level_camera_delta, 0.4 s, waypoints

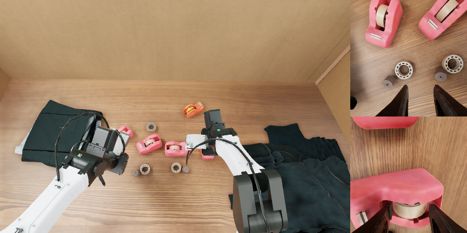R 147 838 350, -1 94 33, -3 -33 94, 42. L -187 760 255, 12 92 37, 95 1 -32, 29. Camera 889, 1 87 49, 100 -2 0

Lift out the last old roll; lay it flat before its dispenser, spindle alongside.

R500500500500500500490 L500500500500500500501
